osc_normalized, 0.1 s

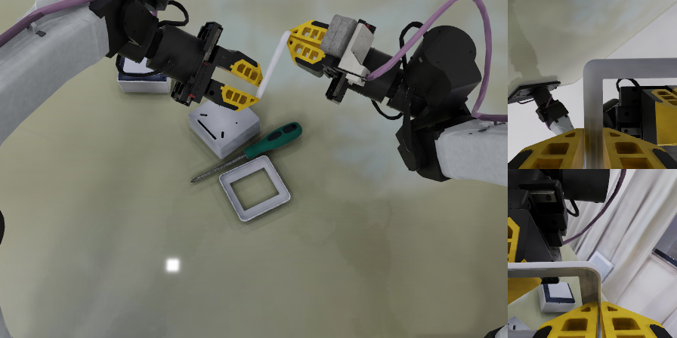R 395 -61 231, 47 88 8, 75 -45 49, 1. L 340 -7 200, -17 -85 -50, 75 -44 49, 11. Camera -22 4 730, 43 -1 -90, -3 -100 0

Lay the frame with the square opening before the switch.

[0.000, 0.000, 0.000, 0.000, 0.000, 0.000, 1.00, 0.003, -0.002, 0.001, 0.000, 0.000, 0.000, 1.00]
